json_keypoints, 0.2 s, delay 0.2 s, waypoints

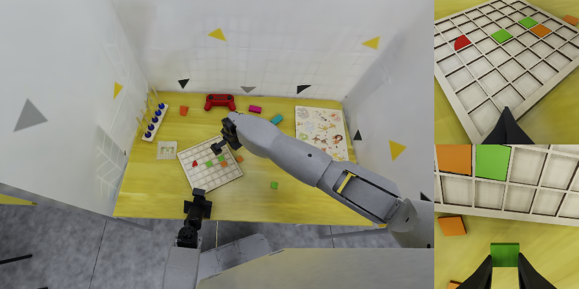R 545 -154 51, 7 -11 -99, 95 30 4, 24. L 389 36 23, 74 -43 -51, -50 -86 -1, 0. Base. Head -17 64. Camera 178 37 886, 42 -13 -90, -31 -95 -1
{"right": {"points": [536.4, -141.0, 169.9, 524.1, -161.0, 50.1, 566.2, -147.8, 51.8]}, "left": {"points": [300.0, 87.6, 84.1, 384.2, 27.5, 22.5, 394.3, 44.8, 22.6]}, "base": [0.0, 0.0, 0.000], "head": [-0.305, 1.125]}

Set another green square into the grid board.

{"right": {"points": [523.1, -80.0, 169.2, 515.8, -103.6, 49.9, 557.0, -92.7, 52.9]}, "left": {"points": [297.7, 88.6, 83.4, 381.5, 29.2, 20.6, 391.5, 46.5, 20.8]}}
